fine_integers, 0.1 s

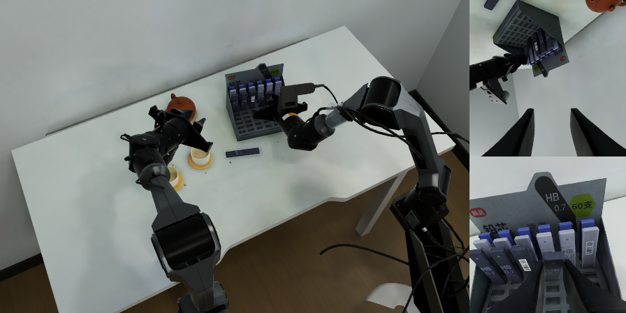R 464 -122 102, 93 -12 -35, -17 -98 -14, 17. L 381 147 259, 51 -70 -50, 85 49 17, 31. Camera -250 365 1123, 48 -25 -84, -46 -89 0
46442,-12172,10227,-25428,3470,-17888,1710,38056,14707,25868,11540,17884,-4468,3075

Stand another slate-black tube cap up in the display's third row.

46731,-12279,9284,-26371,3419,-16827,192,38051,14691,25879,11534,17880,-4472,3088
